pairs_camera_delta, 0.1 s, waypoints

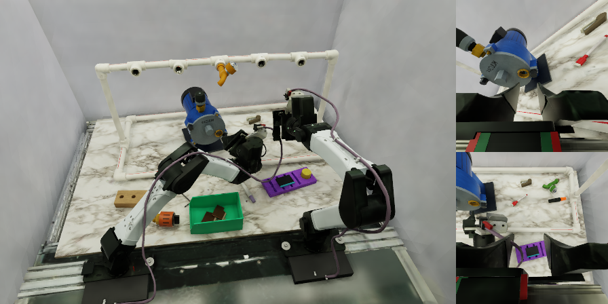R 204 -74 1030, -12 -24 96, 99 -10 10, 66. L 6 -47 1144, -33 -66 68, 69 32 65, 40. Camera 886, 0 -72 -70

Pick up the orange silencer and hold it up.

R: position x=+0 y=+1 z=+0 rotation rx=-0.4 ry=+0.0 rz=-0.1 grip=-1 | L: position x=-20 y=+14 z=-15 rotation rx=-1.7 ry=+4.3 rz=-7.8 grip=+38
